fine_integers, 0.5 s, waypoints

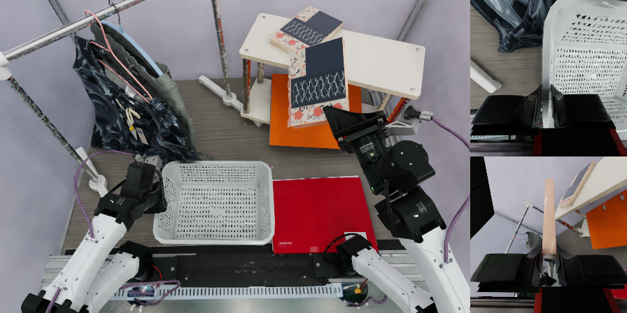R 239 -202 433, 97 20 10, 19 -50 -84, 22. L 181 249 94, 55 -10 -83, -1 -99 11, 16. Camera -175 4 961, 51 2 -86, -2 -100 -3
23934,-20164,43302,-15486,6566,-15214,2223,18129,24878,9378,29040,309,8740,1582

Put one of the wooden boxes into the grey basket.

16355,-13435,41457,-16540,-2030,-14750,0,18107,24886,9357,29043,308,8734,0
